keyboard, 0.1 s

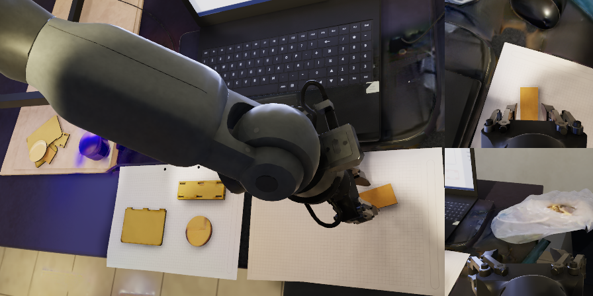R 157 539 122, -6 59 81, 100 -1 9, 89. L -123 693 160, 18 98 4, 20 1 -98, 43. Camera 716, -45 83 34, 88 48 0

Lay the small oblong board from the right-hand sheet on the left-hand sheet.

L> f2 x1
